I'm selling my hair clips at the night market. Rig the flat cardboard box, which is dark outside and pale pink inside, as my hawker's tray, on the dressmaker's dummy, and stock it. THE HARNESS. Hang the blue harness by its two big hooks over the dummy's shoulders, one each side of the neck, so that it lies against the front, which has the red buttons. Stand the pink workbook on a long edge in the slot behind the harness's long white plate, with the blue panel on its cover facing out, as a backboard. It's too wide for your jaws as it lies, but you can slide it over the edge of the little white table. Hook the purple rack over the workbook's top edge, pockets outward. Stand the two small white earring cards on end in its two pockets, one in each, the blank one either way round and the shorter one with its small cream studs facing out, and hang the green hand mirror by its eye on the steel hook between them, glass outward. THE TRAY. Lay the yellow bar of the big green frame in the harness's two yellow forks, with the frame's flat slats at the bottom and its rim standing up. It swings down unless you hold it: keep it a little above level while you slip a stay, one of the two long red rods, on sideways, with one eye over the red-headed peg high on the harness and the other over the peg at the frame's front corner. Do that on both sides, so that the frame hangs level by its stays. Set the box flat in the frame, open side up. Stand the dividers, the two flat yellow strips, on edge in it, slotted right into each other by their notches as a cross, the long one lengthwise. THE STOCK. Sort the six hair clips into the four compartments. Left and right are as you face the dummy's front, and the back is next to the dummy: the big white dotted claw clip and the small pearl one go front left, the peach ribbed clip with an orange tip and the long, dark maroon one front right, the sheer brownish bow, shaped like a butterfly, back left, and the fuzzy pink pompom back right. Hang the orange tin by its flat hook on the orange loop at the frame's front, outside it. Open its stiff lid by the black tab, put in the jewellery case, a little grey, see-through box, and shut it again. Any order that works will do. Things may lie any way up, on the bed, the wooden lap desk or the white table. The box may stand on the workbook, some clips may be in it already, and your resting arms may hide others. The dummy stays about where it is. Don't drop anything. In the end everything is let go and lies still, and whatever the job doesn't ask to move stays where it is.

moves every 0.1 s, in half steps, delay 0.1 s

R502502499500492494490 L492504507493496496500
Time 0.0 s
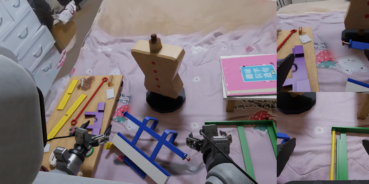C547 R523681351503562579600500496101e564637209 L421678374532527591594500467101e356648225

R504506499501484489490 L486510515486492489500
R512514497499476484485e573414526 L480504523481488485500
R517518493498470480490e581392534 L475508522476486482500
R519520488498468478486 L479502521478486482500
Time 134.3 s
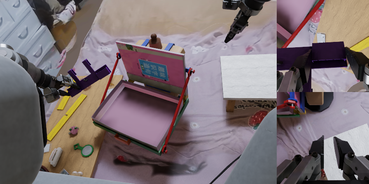C547 R551622401469592523553497585018e555538298 L400648397524589539407533482051e327553301

L552476526517522509490
L550478521514518506490
L550482521512518507490
L559482524515520508490
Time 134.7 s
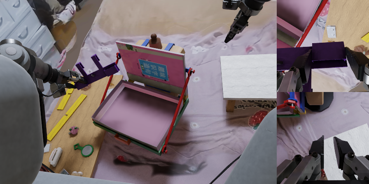C547 R551622401469592523553497585018e555538298 L410644402525586545404528499051e333549306

L557478525515518508490
L558482520515518508490
L565482522515520508490
L568484519515520508490
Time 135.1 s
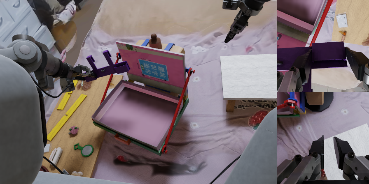C547 R551622401469592523553497585018e555538298 L421640406526582551403522513051e339544311

L567484522514518506490
L569484521514518506490
L570484525515518508490
L546490515510512505490
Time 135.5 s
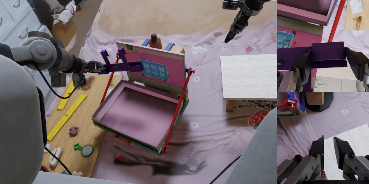C547 R551622401469592523553497585018e555538298 L435637410529578555405515528051e347540318

L548490515509512503490
L560490520512514505490
L575486520514516506490
L548490513510510505490
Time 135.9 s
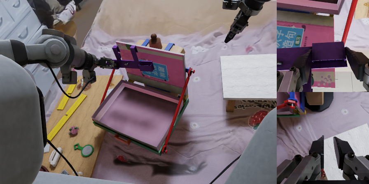C547 R551622401469592523553497585018e555538298 L446635413531575559408508538051e355538323

L546494515507510504490
L550494523509510503490
L554492520509510503490
L542494517507508502490
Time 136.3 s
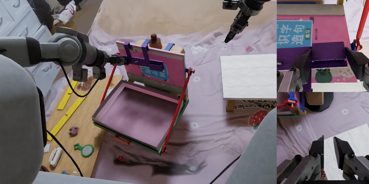C547 R551622401469592523553497585018e555538298 L456635416533572561411503546051e362537328

L529494512504506501490
L517498516
L514500519
L514500519
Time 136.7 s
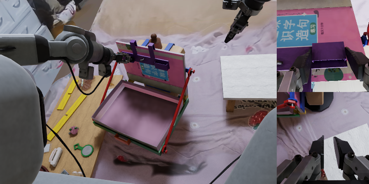C547 R551622401469592523553497585018e555538298 L461634418535571561413501549051e367537331

L513498517
Re491496505 L513498515
Re491496505 L511498516
L510500514
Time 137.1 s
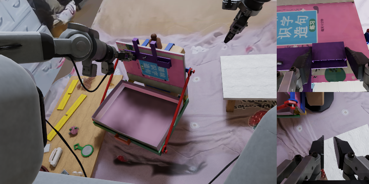C547 R551622401469592522553498585018e554538299 L463635422535571561413501549051e369537332

L510498512
L506498507
L504496505
L503498503
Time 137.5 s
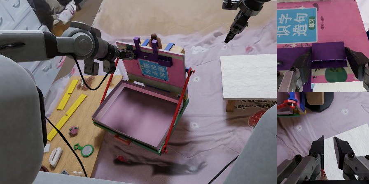C547 R551622401469592522553497585018e554538299 L464635423535571561413501549051e371538333

L502498501
L502498501
L502496501
L502496501
L502498501
L502498501
L502498501
L502496501
L502496501
L502498501
L503508503
L501520504
L501528504
L499526502
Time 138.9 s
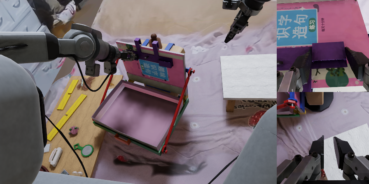C547 R551622401469592523553497585018e554538299 L465637423535571561413501549051e371539334

L499522502
L499512502
L498514501
L499512502
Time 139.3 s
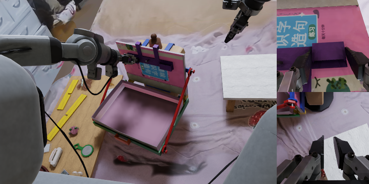C547 R551622401469592523553497585018e554538299 L465641423535571561413501549051e372540336

L499516502
L499516502
L499512502
L499506502
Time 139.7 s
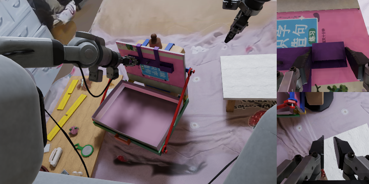C547 R551622401469592523553497585018e554538299 L465644423535571561413501549051e372541337

hold
hold
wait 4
L499498502498500501514
L499498502498500501510
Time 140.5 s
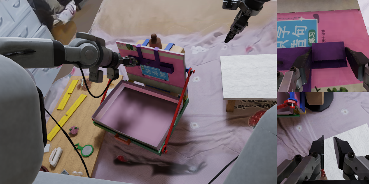C547 R551622401469592523553497585018e554538299 L465644423535571561413501549051e373542337

L500498500500500500508
hold
hold
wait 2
L490480482
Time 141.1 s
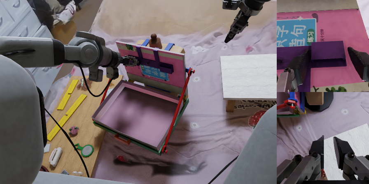C547 R551622401469592523553497585018e554538299 L464644424535571561413501549060e372541336

L482462466
L455466469498494501500
L437486477493488504500
L450498488495490504500
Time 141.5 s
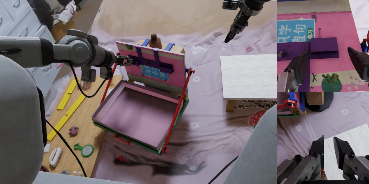C547 R551622401469592523553497585018e554538299 L458639419532572561411500546060e367538332

L453502497496488501500
L437512500492482500500
L424514504490480501500
L449508503494488502500
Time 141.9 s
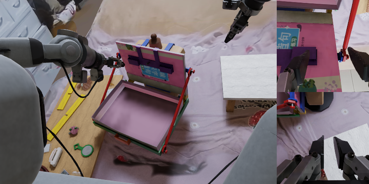C547 R551622401469592523553497585018e554538299 L446640418525576561407501536060e362537329

L451508512496484499500
L442510521493478498500
L427512530493474496500
L452508521495484497500
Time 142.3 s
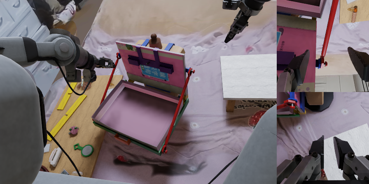C547 R551622401469592523553497585018e554538299 L435642421517578560403503524060e359538327

L459522523494486502500
L455534532490484503500
L447542539488480503500
L460526528493486504500
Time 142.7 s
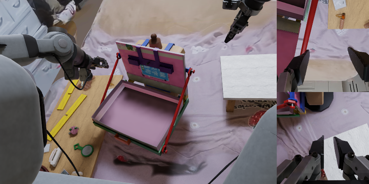C547 R551622401469592523553497585018e554538299 L424648427509582556401503510060e361541330

L469536522489490505500
L469552522483488507500
L460562528481484508500
L473542521489488505500
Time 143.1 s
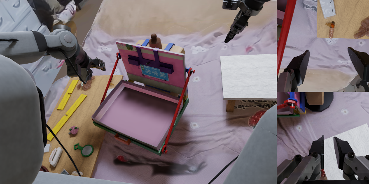C547 R551622401469592523553497585018e554538299 L419656430502587549400500503060e365544335

L481546520490490503500
L487562519484490503500
L485572521482488503500
L491546519488490501500
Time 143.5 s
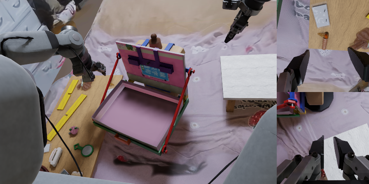C547 R551622401469592523553497585018e554538299 L415667434496592540400497496060e372550341

L501546516491492498500
L507552517491492497500
L507556510489492497500
L505544511491492498500
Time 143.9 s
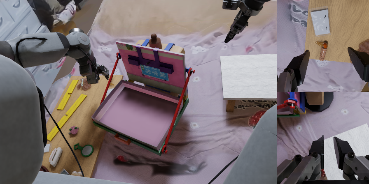C547 R551622401469592523553497585018e554538299 L415679436494595531401497490060e379558347

L503526512496494499500
L504522507497496497500
L506520505
L507520502497498497500
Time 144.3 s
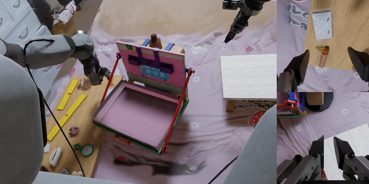C547 R551622401469592523553497585018e554538299 L415684438494596528401498487060e382563350

L509516502495498497500
L507514504
L506514505498496499500
L507516502
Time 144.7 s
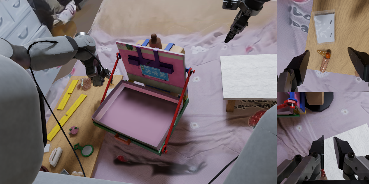C547 R551622401469592523553497585018e554538299 L416687438494596526401498486060e383566351

L505512503
L502506501
L502502501
L503500503
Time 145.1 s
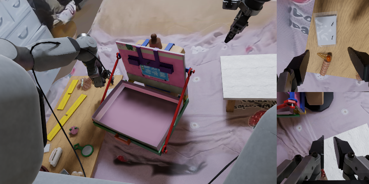C547 R551622401469592523553497585018e554538299 L417689438494597525401498485060e385568351

hold
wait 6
L497520505499500498500
L494540508
L490548507
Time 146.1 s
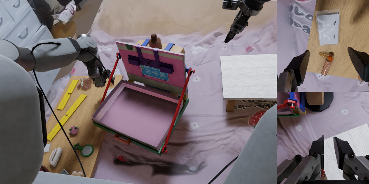C547 R551622401469592523553497585018e554538299 L417691439496597525401500485060e385569352

L492542509498500499500
L493536512
L491534513
L496526507
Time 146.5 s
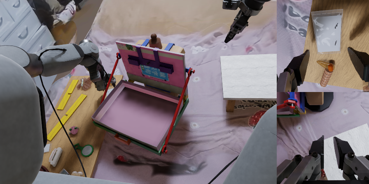C547 R551622401469592523553497585018e554538299 L417699441497597524401501485060e387576353

L494516502
L494506502501500502460
L494502502501500502460
L496500501501500502460
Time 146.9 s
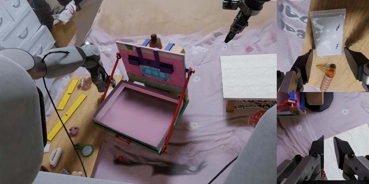C547 R551622401469592523553497585018e554538299 L416702441497597524401501485044e388579354

L494500502501498502462
L496500499501498502462
L496500499500500500462
L498478499
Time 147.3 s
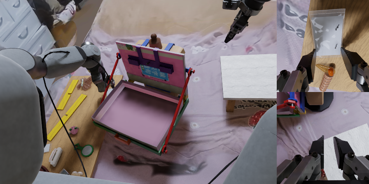C547 R551622401469592523553497585018e554538299 L416702442496597524401500484039e388578354

L496454499
L495440504
L496442501
L498468499
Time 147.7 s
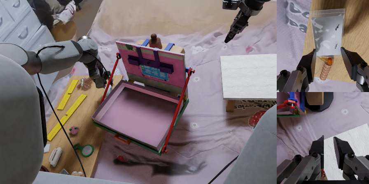C547 R551622401469592523553497585018e554538299 L416694442497597524401500485039e387574353

L498490499
L496502495
L497502497
hold
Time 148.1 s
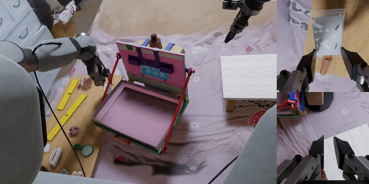C547 R551622401469592523553497585018e554537298 L416691442497597524401500485039e385570352

hold
R498504499505494494500 L483478484499490496490
R497506497512486490500 L471454471495482491490
R494504495508490493500 L476462482498488494490
R494504493507490494505 L487464477496488495490
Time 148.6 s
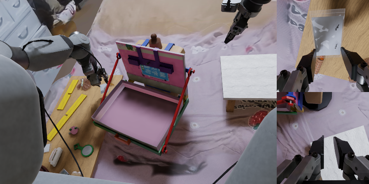C547 R551622401471592526548491587018e554535296 L412685439498597523403504476039e379566350

R494506495512486490505 L488460453491484492490
R492506494516484489500 L479444456493480492490
R493506492509490495500 L489462470494488493490
R489506491509488495505 L497468463493490496490
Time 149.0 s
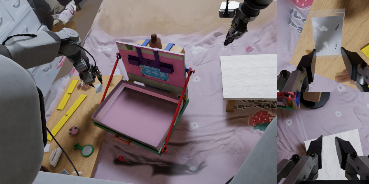C547 R550624401475592531540481590023e555533292 L409678431501598517406507466039e373560346

R492506494514486490505 L497464447488486495490
R487506491514484490500 L496456443486484496490
R489506491508488493500 L496470464491488497490
R491506490508490493500 L503474460489490497490
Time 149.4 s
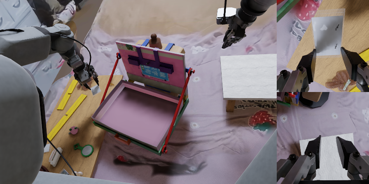C547 R549625400477590537529470591027e556530288 L408672421502600509410506456039e369555342

R489506493514486490500 L508472441485486498490
R485508490514484490500 L511464438483486499490
R486506489508488493500 L506476458489492497490e483496491
R486506489508488493508 L514480463489492497490e486502494
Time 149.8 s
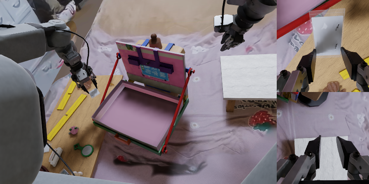C547 R547626399479588543519461590027e557528283 L410666410504600499415502448039e367552340

R487506491514486490508 L525478445482490495490
R482508489514484490505 L534474438480490496490
R486506489508490493500 L518480461487494498490
R486506489508490493500 L522484462486494496490
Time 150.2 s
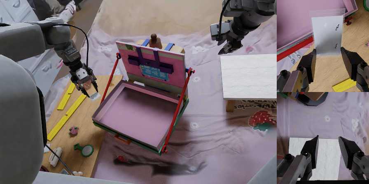C547 R544627398481585548507452587035e557526279 L414662400507599487419498442038e365551339

R484506488514486490500 L535482448482492495490e514482498
R479508485514482490500 L539482442481492493490e518478497
R483508486508488493500 L520488463489496497490
R485506490508490493506 L518492461487494498490
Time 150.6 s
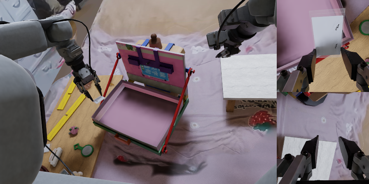C547 R541629396481582554494444583035e558525275 L421659389513596475422494438038e367549339

R480506489512486490506 L532490447482492495490
R475508485514484490500 L541490440479494494490e517488501
R483508486508490493500 L527494459486498496490e521484500
R481508487508488493505 L519496459487498498490
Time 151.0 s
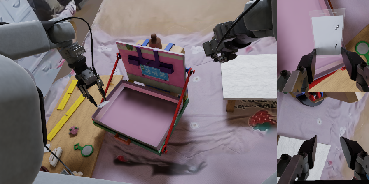C547 R537630394481578559483438577040e558524272 L428657379518591464424489435038e368548339

R478506488516484489505 L528492446482494495490
R472510481516484489500 L531494437480494496490
R463512475517480487500 L529496437482496495490e513490500
R457512475520476484500 L527496438482498495490e515488500
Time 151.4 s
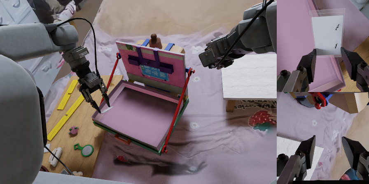C547 R532631392480572567467431565045e559523270 L435655367524585453427484434038e370547339

R449516469523474485507 L508498464489500499490
R447516468523474485507e513506486 L499500488
R446518466520474484508
R442516467522474483505 Le518486499
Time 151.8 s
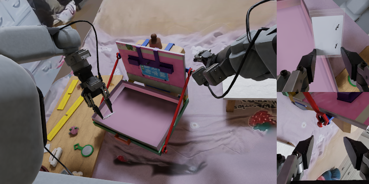C547 R522633387475562574448427544052e560524267 L436655363525583449426482435038e372545339

R440516466522474483505 Le520484498
R439520462520474484500 L497502503
R436520461520474484500
R434522459520474484500
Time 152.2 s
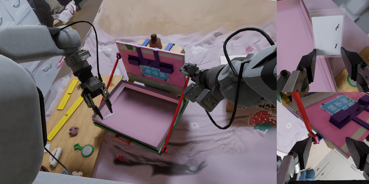C547 R512634382469553579434428522057e560524269 L436655362524582449426481435038e374544339

R432522460520476484500 Le516488497
R434522459520476484500 Le520484498
R454516470510484491500 L497500503
R456516471510486491500
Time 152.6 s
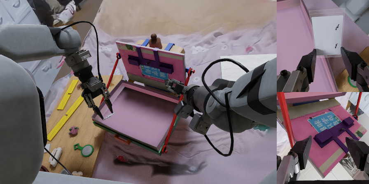C547 R498637374461545580424435498057e557525276 L436655362524582449426481435038e376542339

R444510473519480486500
R449516469512482490500
R452516471510484491500e499518532
R443512469517480487500e497522540 Le514490498
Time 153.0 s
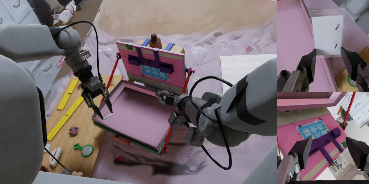C547 R490638370455539580420443483057e555526282 L436655362524582449427481435038e376542339

R447512470512484490500 Le516488497
R447516470512484490500 L496500501
R439510470517482489500e600604491
R446508472515486494500
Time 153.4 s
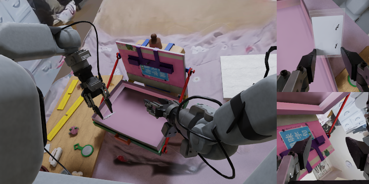C547 R479641364448535578418454466057e561534286 L436655363524582449427481435038e378541338

R441508470512484492500
R437510469514482490500
R440510468514484492500e515558531
R445510470512486492500e508552533
